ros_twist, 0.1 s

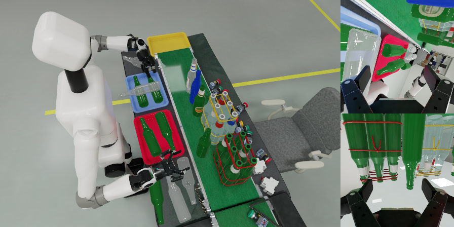R 387 -304 230, 98 20 0, -20 98 0, 88. L 336 288 194, 24 -83 -51, 35 -41 84, 88. Camera 227 -661 1215, 13 53 -84, 97 -23 0

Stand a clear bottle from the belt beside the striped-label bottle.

right_twist: {linear: {x: 0.000, y: 0.000, z: 0.000}, angular: {x: 0.00, y: 0.00, z: 0.00}}
right_gripper: {position: 0.088}
left_twist: {linear: {x: -0.062, y: -0.010, z: -0.035}, angular: {x: 1.28, y: -0.01, z: -0.76}}
left_gripper: {position: 0.088}
